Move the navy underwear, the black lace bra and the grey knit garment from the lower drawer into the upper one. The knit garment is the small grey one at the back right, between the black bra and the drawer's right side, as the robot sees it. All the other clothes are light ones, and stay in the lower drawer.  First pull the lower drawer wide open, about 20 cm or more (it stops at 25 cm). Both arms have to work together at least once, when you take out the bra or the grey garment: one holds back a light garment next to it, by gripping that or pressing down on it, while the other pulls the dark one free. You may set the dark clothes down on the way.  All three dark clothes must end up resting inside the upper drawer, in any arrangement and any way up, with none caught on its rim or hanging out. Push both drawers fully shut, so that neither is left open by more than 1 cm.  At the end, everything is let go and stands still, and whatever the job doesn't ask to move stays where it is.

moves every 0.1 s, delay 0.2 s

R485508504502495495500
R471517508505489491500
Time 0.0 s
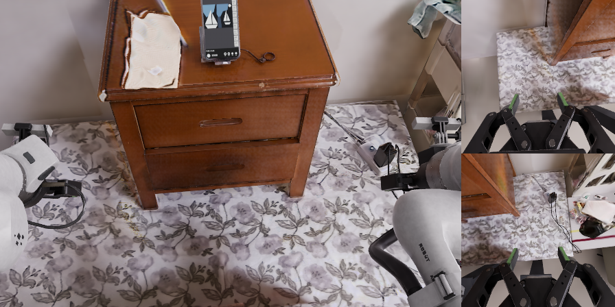C554 R592693369498590544600501501091e581644221 L408691365499589546600501501090e429645217

R458524512507484486500
R454528513509482483500
R454529513509481482500
R455528514510481482500
R456528515509481482500
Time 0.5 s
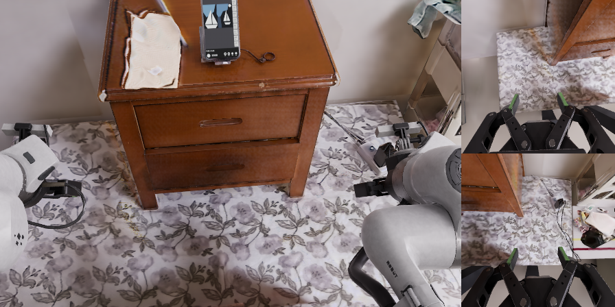C554 R577701373502586550598487518091e583643222 L408691365499589546600501501090e429645217

R456528515509481482500
R455528516509482483500
R454528516509482483500
R452528517508482483500
R452529517508482483500
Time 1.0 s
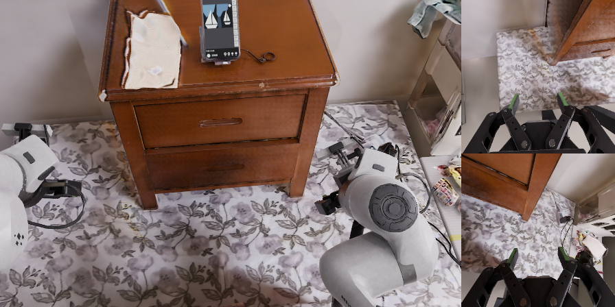C554 R560711378507579561586464537091e580638228 L408691365499589546600501501090e429645217

R453529518508483484500
R454530519508483484500
R453530520508483484500
R451528521508483484500
R450526522508483485500
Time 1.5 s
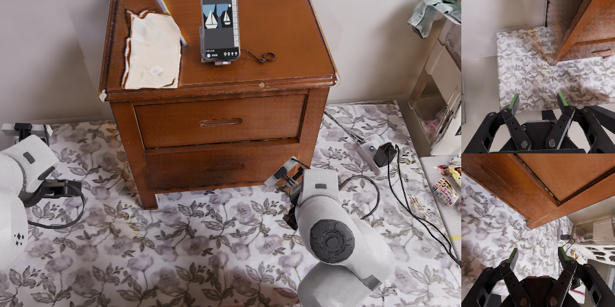C554 R542722383507570571565443550091e564632239 L408691365499589546600501501090e429645217

R449525522508483485500
R449525521508483484500
R450524521509483484500
R452522521510483483500
R453522522511483482500
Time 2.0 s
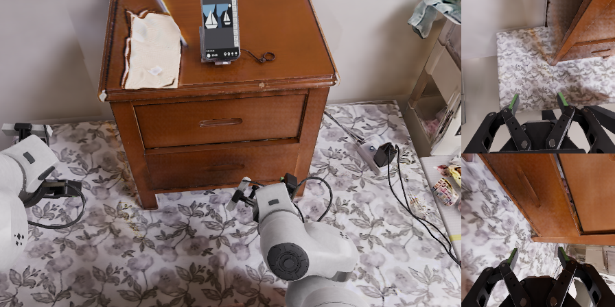C554 R522733388502564577540429558091e538638249 L408691365499589546600501501090e429645217

R454522522512482481500
R453523523513482481500e436582497
R453524524513482481500e442587497
R453525525514482481500
R467519521511487486500
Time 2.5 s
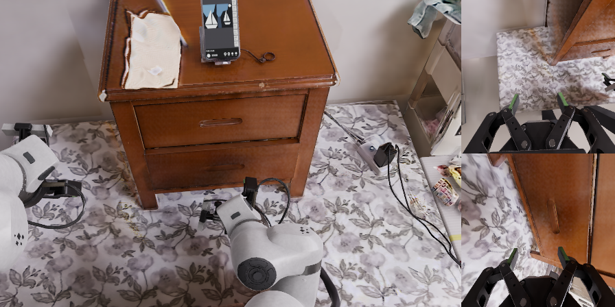C554 R504742393495557582512419557091e519654252 L408691365499589546600501501090e429645217

R481512517508492491500
R492506513505496495500
R496502509503498498500
R497501507
R497502506
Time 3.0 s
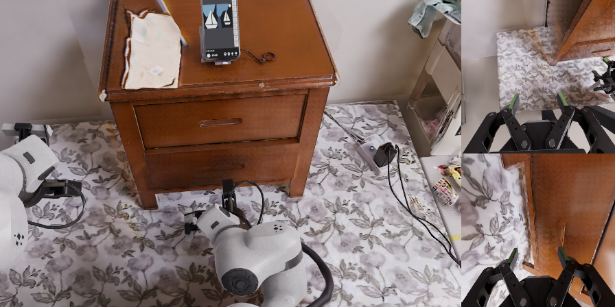C554 R497747397492551586496414551091e509671251 L408691365499589546600501501090e429645217

R498502505
R498501504
R499501502
hold
hold
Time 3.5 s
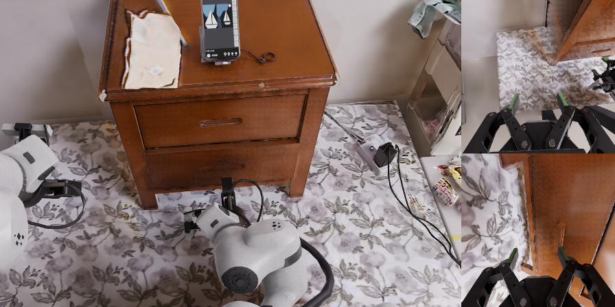C554 R496747398492550586495414550091e508673252 L408691365499589546600501501090e429645217

hold
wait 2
R500502508
R500505518
R501508527
R501509534
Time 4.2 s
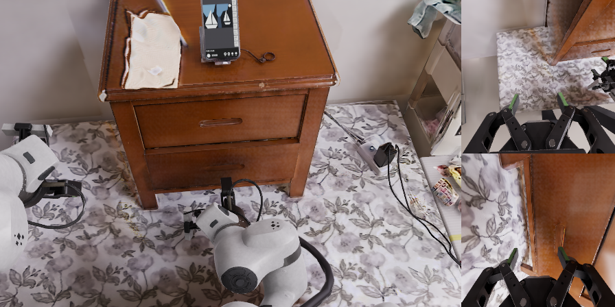C554 R496748400492550586496414550091e506675255 L408691365499589546600501501090e429645217

R500507527
R498504522
R495501516
R494500513
R494500512
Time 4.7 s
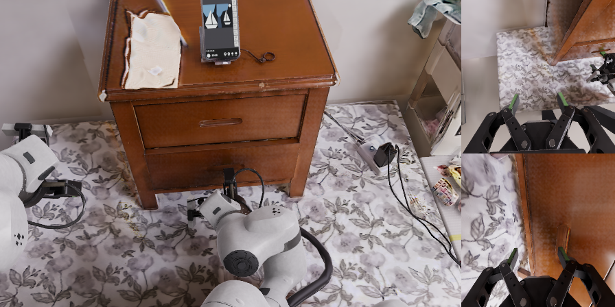C554 R497750409492551586496414551091e503677263 L408691365499589546600501501090e429645217

R496502511e498498512
R497503510e498498512
R498505508
R498505506
R498503506
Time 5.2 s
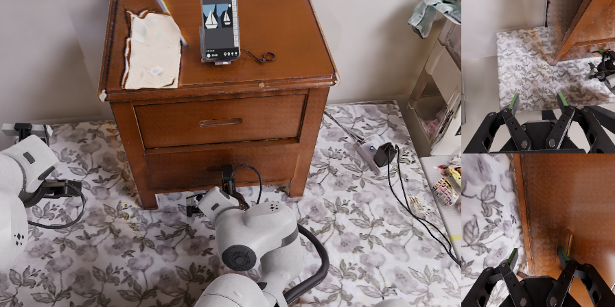C554 R496752411492551586496414551091e502679266 L408691365499589546600501501090e429645217

R498505506
R498508506
R498511506
R498514505
R498514505
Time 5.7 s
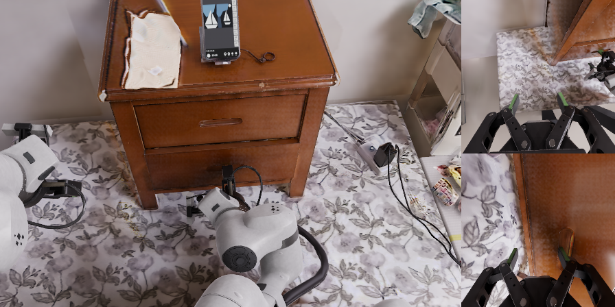C554 R496752411491550586497414550091e502679266 L408691365499589546600501501090e429645217

R499514505e497503508
R499514505e498502509
R499514505
R499514504
R499514504
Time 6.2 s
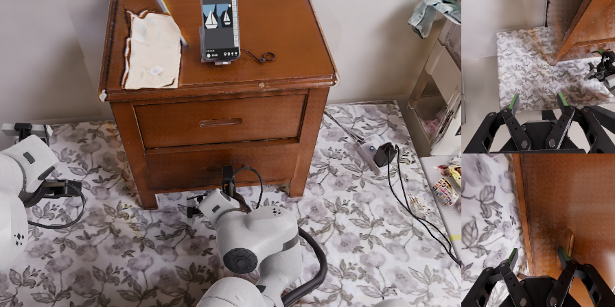C554 R496752411491549587497413549091e502681265 L408691365499589546600501501090e429645217

R499514504
R499514504
R499514504
R499514504
R499514504
R499514504
R499514504
R500523497
R500532489
R502536477499499497500
R504540464498499497500
R506539446497499496500
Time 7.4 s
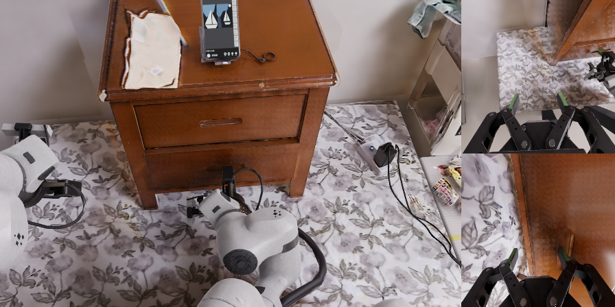C554 R496752411491547588498412547091e502682263 L408691365499589546600501501090e429645217

R508539429495499496500
R510539418494499497500
R510538412493499497500
R510538411493500497500
R510538412493500497500
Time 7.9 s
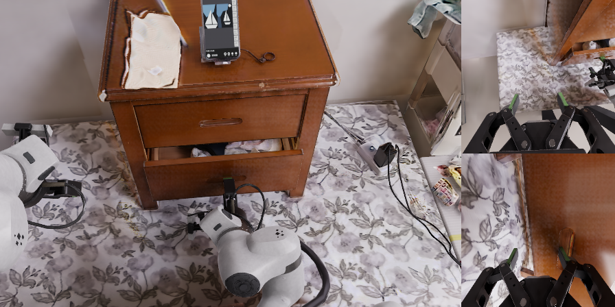C554 R498752398491544589498410544091e506686249 L408691365499589546600501501090e429645217

R510538412492500497500
R510538413491499497500
R510538412490499497500
R510538412489499497500
R510538411489500497500
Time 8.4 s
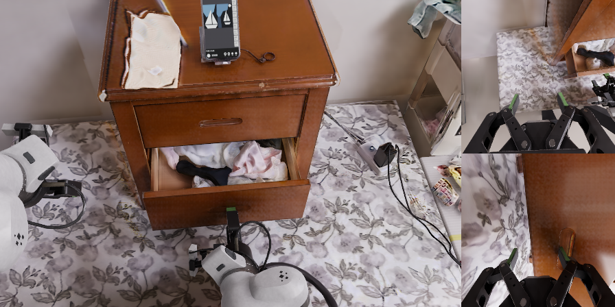C554 R500752376491541591497409541091e523685225 L408691365499589546600501501090e429645217

R510538411489500497500
R509536419488499497500
R509535427488499497500
R507531442487499497500
R505528454487499497500
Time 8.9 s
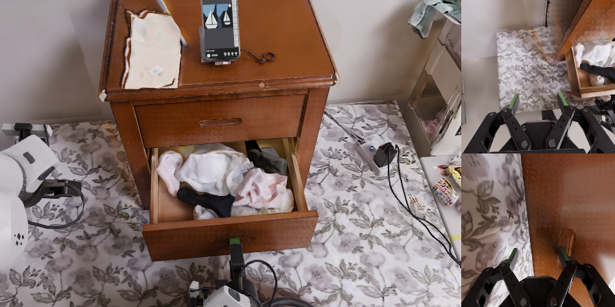C554 R502751356491540591498408540091e545678210 L408691365499589546600501501090e429645217

R503512471487500497500
R502495484488500497500
R504487480489501496500
R511481477491502495500
R517491479493502494500
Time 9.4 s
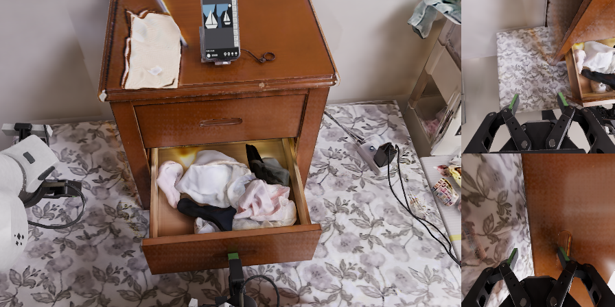C554 R499748348488544589499410544091e558670208 L408691365499589546600501501090e429645217

R520501484494501493500
R521509492495501494500
R521511498496503495500e507487506
R519510500496504496500e504492504
R516509500497503495500
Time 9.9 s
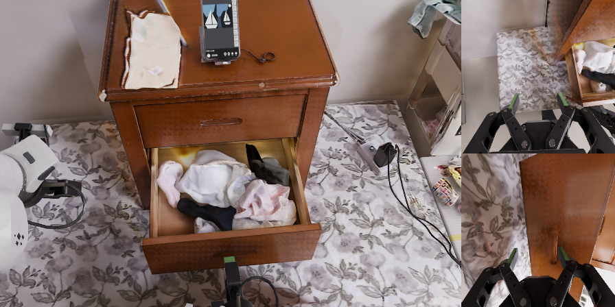C554 R499744343487547587497412547091e567660210 L408691365499589546600501501090e429645217

R513508498498502495500
R509507497498500497500e504497501
R505504498e503500500
R502501499
hold
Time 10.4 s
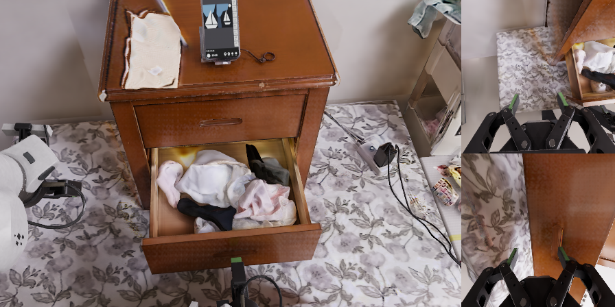C554 R503746343492550586495413550091e568658212 L408691365499589546600501501090e429645217

R500498501e501506497
Re501508495
Re501510494
Re501511493
Re501511493
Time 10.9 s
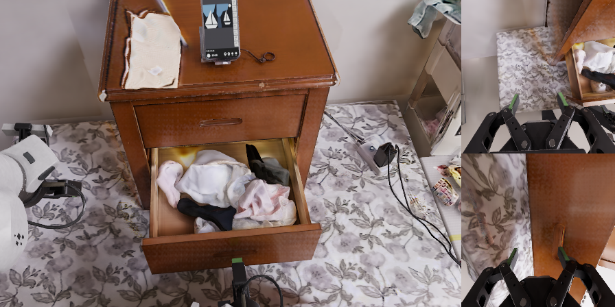C554 R503746343492550586495414550091e568656213 L408691365499589546600501501090e429645217

Re501511493
Re501512493
Re501512493
R499482501497505505491
R499464502495509511491
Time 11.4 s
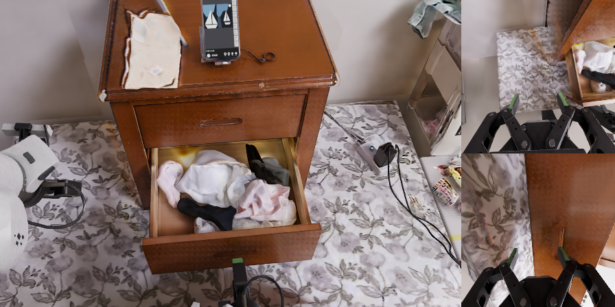C554 R503746343491550586495413550091e570655213 L408691365499589546600501501090e429645217

R499450502492513515485
R500448499490514516492
R501449498488514516484 L516504506499494495491
R500449498488515516491 L532509512498489490491
R500449500488515516484 L547513517496484486484
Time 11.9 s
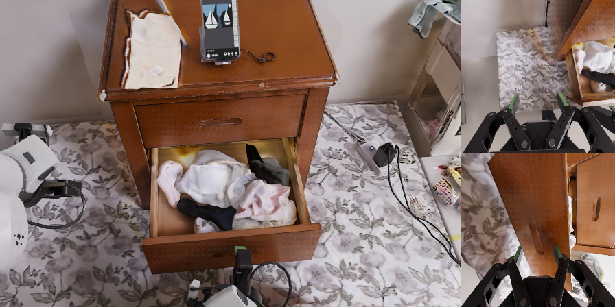C554 R503728345494553584521418553072e582649217 L409691365499589546600500502088e430644218

R499447502489515517492 L554515521496482485491
R501449509490514517484 L557514524496481484484
R503453514490514517491 L557513525496480483491
R507462522490514517492 L557512525496480482484
R509470528490514517500 L557510526496480482492
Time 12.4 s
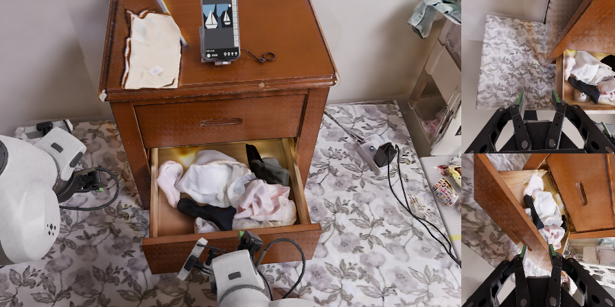C554 R503709348495564577553437556047e592644222 L428698370507591541595482526061e431639224

R512481538490515517500 L557509527496480483485
R513489545490515517500 L558509527496480483491
R511497552490515518500 L558509527496480483484
R508502556490514519500 L559509527496480482491
R507505559489514520500 L559509527496480482485
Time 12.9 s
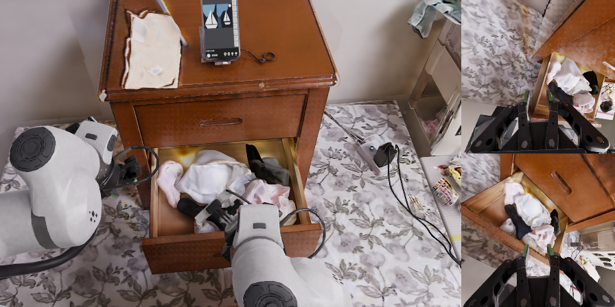C554 R510702360495570572574455549046e588640226 L446702376515591539582467547042e431632232

R506506560489515520500 L559509527496480482491
R505506560489515521500 L559510527496480482485
R504505561489515521500 L560510527496480482491
R504505562490514522500 L560510527496480482485
R504504562490514522500 L560510527496480482491
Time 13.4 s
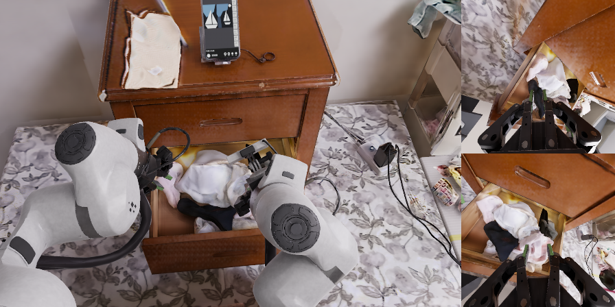C554 R518704382491577564592482535046e577628242 L467708384525589539557454568017e432626245

R500503546493510516500 L561510527496480482484
R496501530496506510500 L561510527496480482491
R491498515499502505500 L545506522497486487493
R491495506500500503500 L529502516498491491500
R493494503 L516498511500495495500
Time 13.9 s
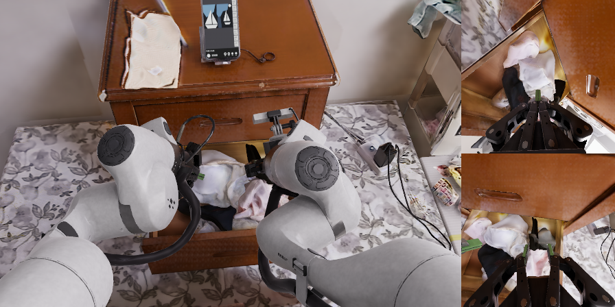C554 R520707395486580559597498525046e575622256 L486713390532586540532450581000e434621256

R494494502 L509495508501497496500
R495496501 L508494505501498497500
R496498501 L507494504501498498500
L506495503
L505497502
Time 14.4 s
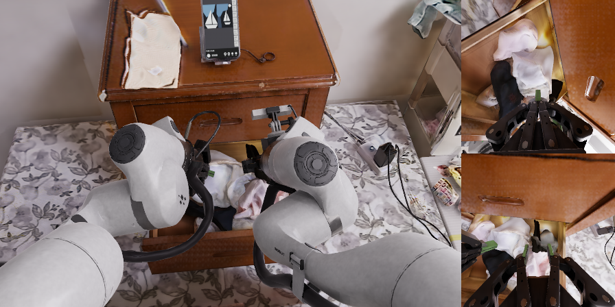C554 R518705395484579559597501525046e574621257 L488713392534585541528450582000e434620261

R502500502 L503499501
R502500502
hold
hold
hold
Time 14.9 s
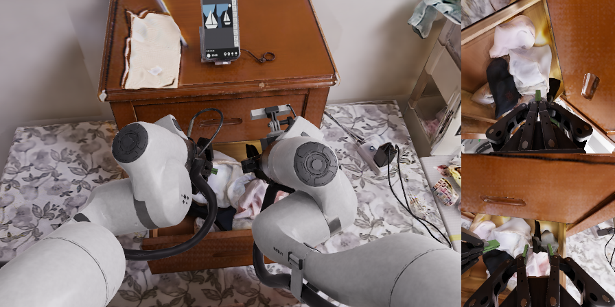C554 R518705395485579559597500525046e574621258 L489712392534584541527449582000e435620261

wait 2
R497511509 L503509503
R494521518 L506518506
R494521518 L506518505
R493525521 L507522506
R492524521 L507522506
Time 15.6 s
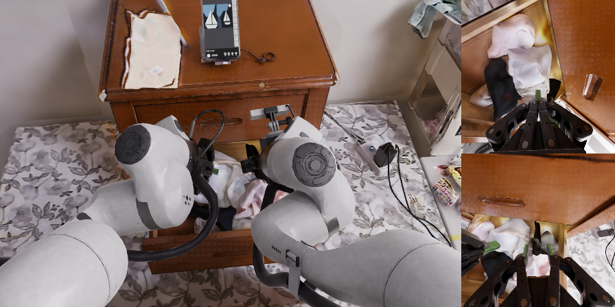C554 R518708398485579560597500526046e572621261 L490715393534584542527449582000e435620264

R492521519 L507520507
R493521515 L505518504
R494518510 L503515502
R495516507 L501511501
R497511504 L500507500
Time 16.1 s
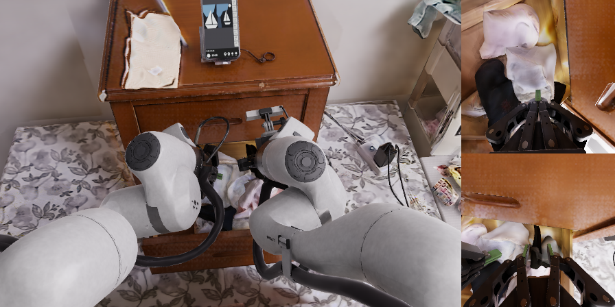C554 R516716404484579559596499526046e568619272 L492722395533585541526450582000e435619271

R497509502 L499508499
R498508502 L498510498
R498508501 L498511497
R498509502 L497513497
R498509502 L497515496
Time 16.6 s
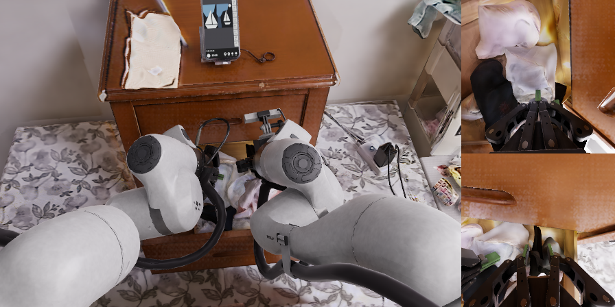C554 R516720406484579559596500526046e566619277 L492723396534584542525449582000e435619273

R498508500500502501460 L497514495
R499506499500501501460 L496514495499503501500
R499503498500501500460 L496514494499503501500
R499502498500501500467 L496514494499503502500
R500501498500501500476 L495514494498502502500
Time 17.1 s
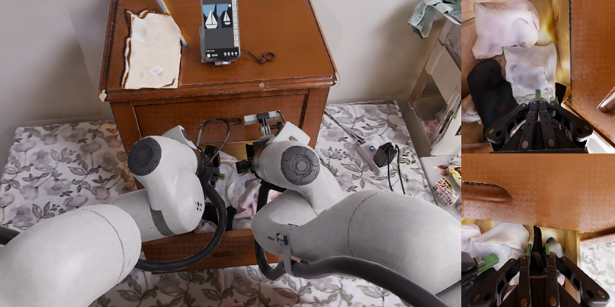C554 R515722407484579559597500526024e565619279 L493723396535583543525447581000e435619273

R500501498500501500480 L495513494498502502500
R500501498500501500482 L495512494498502502500
R500501498500501500483 L495512494498502502500
R500501498500501500483 L495512494498502502500
L494512494498502502500
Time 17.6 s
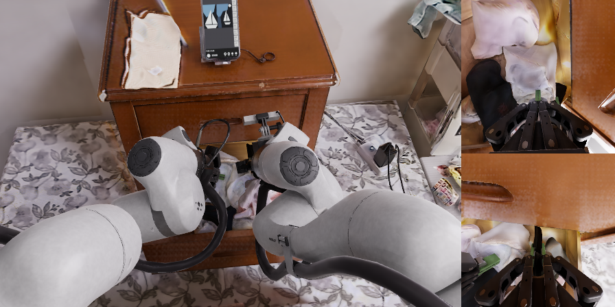C554 R515722407484579559597500526017e565619280 L493723396535583543525447581000e435619274

L495512494498502502500
L495512494498502502500
L494512494498502502500
L494512494498502502500
L494512494498502502500
L494512494
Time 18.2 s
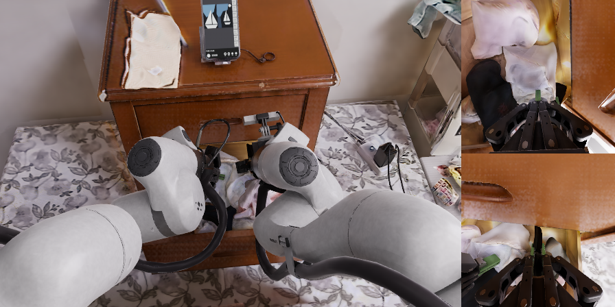C554 R515722407484579560597500525017e565619280 L493723396535583543526447581000e435619274

L494512495
L494512495
R502501499 L494511495
R502501499 L495511495
R502501499 L495511495
R502501499 L495511495
R502501499 L494511495
R502501499 L494511495
R502501499 L494511495
L495511495
L495511495
R502492495 L494511495
R503484490 L494511495
R504475486 L494511495
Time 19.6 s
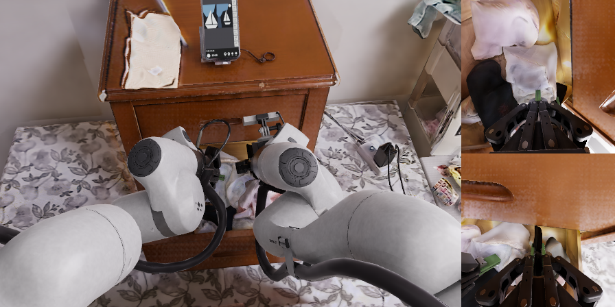C554 R515722406485579560597500525017e566619278 L493724396535583543526447581000e435619274

R504467484 L495511495
R506450483 L494511495
R508435483 L494511495
R510423483 L495511495
R510416483 L495511495
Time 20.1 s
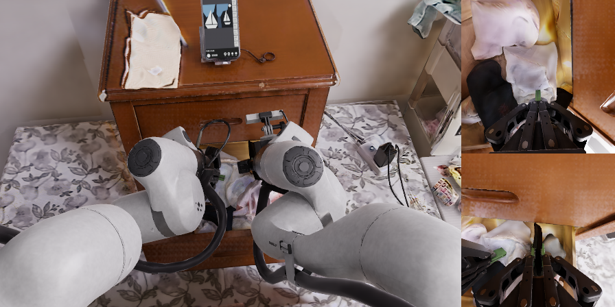C554 R517713401485579559597501524015e570620268 L493724396535583543526447581000e435619274

R510414485 L494511495
R510414488 L494511495
R513416493500497501490 L494511495
R515417497499496501490 L495511495
R517419500499496501490 L495511495
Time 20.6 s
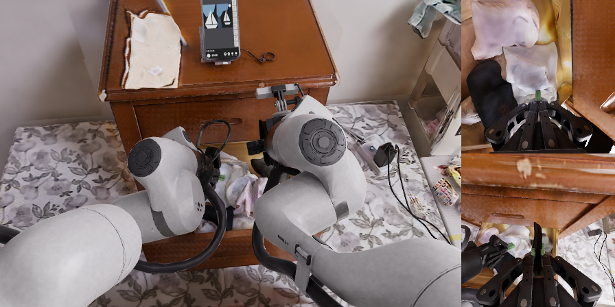C554 R522685396487578561598499522015e576624251 L493724396535583543526447581000e435619274

R517419502498496501490 L494511496
R517419504498496501490 L494511496
R517419505498495501490 L494511496
R517420507498495501490 L493497493
R518421509498495501490 L491484491
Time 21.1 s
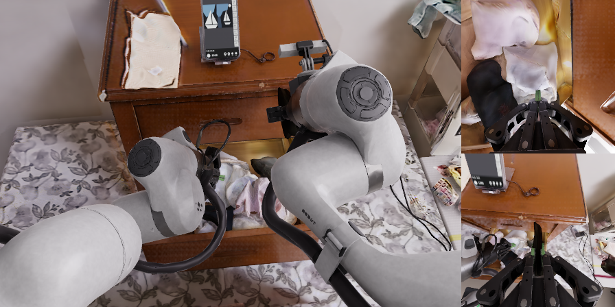C554 R531658395488578561598499521015e580626245 L493724396535583543526447581000e435619273

R515433521497496501490 L487474486496501502514
R512444533497496500490 L484466482495501503505
R506465555495496500490 L476466475490501506524
R502481573494496499490 L471472468485501509515
R500492586493496499490 L466477464482501511538
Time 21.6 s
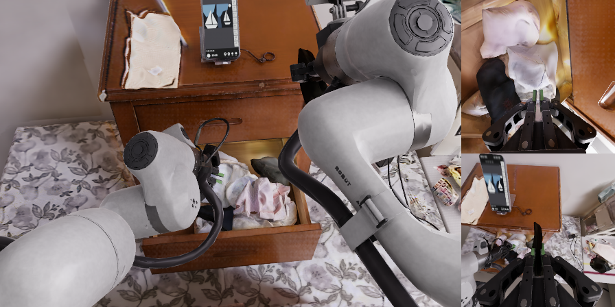C554 R538636400487578561598500521015e580623254 L490719391533587535531455584013e435619267

R499497592492496498490 L464480463480501513529
R499498594493496498490 L464482463480501513540
R499497594493496498490 L464483464479502514532
R500494571495496498490 L473485475485500510524
R500493548497496498490 L481486486492499507515
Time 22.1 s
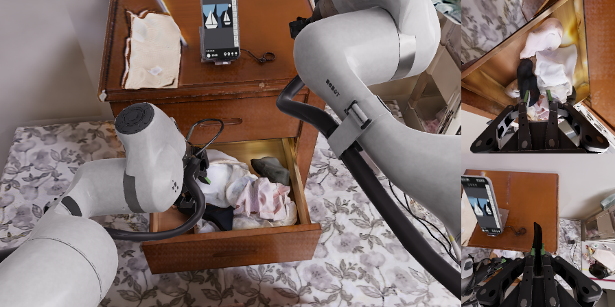C554 R538638427487583555598501522015e577618275 L480716377521597510540482590057e436621259

R500491528499496498490 L488488494497498504506
R501490514499496498490 L491489496498498503500
R502490509500497498490 L491489497499498503500
R502492508500497498490 L491489498499498503500
R502494509500497498490 L492489499500498502500
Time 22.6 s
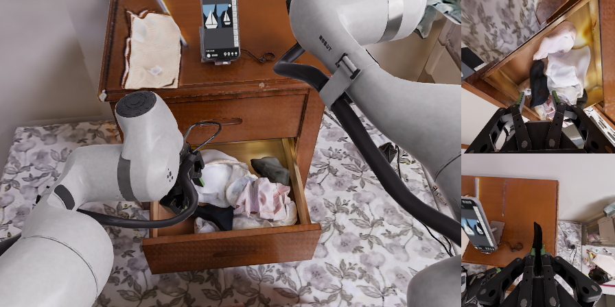C554 R538637434486584553597502523015e575618288 L478716375519598506541487590068e436621258

R501496508 L495492499
R501498507 L497496499
R501499504
hold
R500499498 L500502500
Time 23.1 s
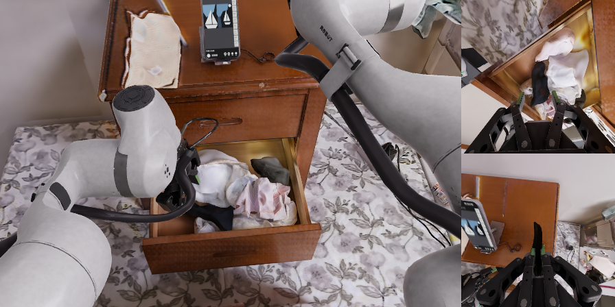C554 R539636437486584552597500525015e575619291 L476712375517598506539488591068e437622257

R500499497 L500502500
R500500497 L500502500
R500500497 L500502500
R500500497 L500502500
R500500497 L500502500
R500500497 L500502500
R500500497 L500502500
R500501497 L500502500
R500501498
R500502498
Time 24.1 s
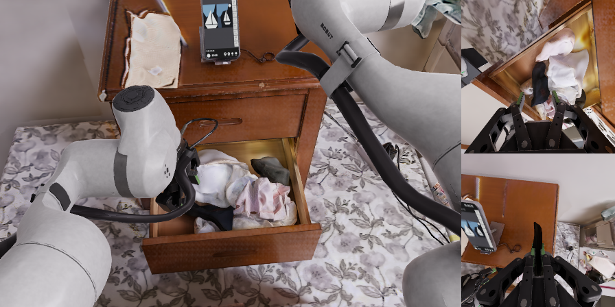C554 R539635437486584553597500526015e575619291 L476713375516598506539488591068e437622257

R500502498
R500502499
hold
hold
hold
hold
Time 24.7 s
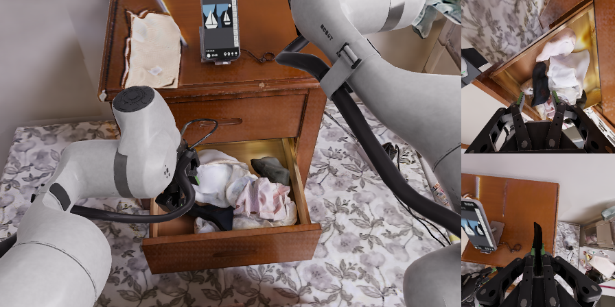C554 R539636436486584552597500526015e575619291 L475713375516598506539488591068e437621257

hold
R500505502 L503514504
R500511502 L505528507500498500500
R499515503 L507541509
R499516504 L508545508500497500500
R499512505 L507535507500497500500
R499506504 L507528505
